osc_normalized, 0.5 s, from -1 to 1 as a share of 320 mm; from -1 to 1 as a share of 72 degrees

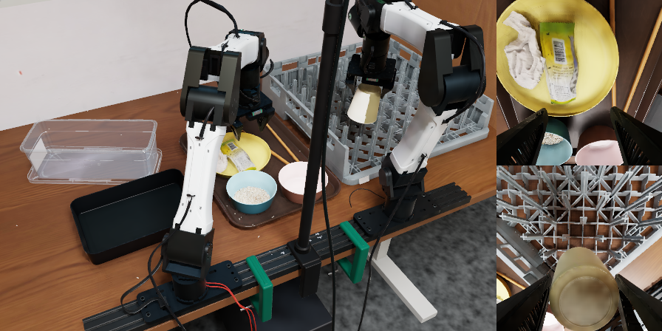R 253 -322 188, 22 -21 -95, -67 -74 1, 64. L 334 -34 104, 5 -5 -100, 11 -99 6, 64. Camera -550 377 811, 69 -32 -64, -42 -91 0

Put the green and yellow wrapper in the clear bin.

[-0.002, 0.000, 0.001, -0.001, 0.001, 0.003, -0.30, 0.002, -0.001, -0.003, -0.005, 0.001, 0.001, -0.34]
